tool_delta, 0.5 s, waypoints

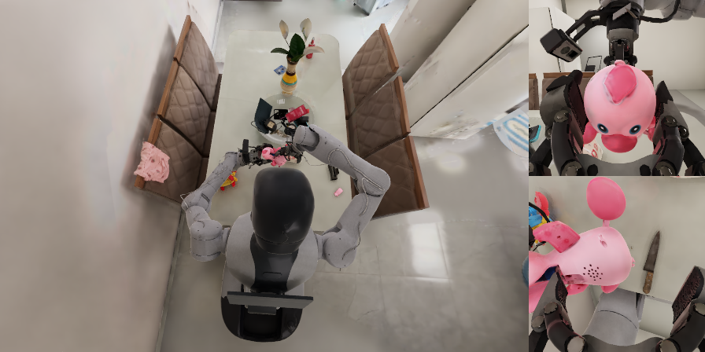R 131 1039 479, -28 96 5, 96 28 -6, 119. L 49 998 481, 88 -47 -1, 0 2 -100, 70. Camera 1272, 1 94 34, 100 -2 0

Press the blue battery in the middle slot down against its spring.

R497504498501499499501 L499502503499500500458
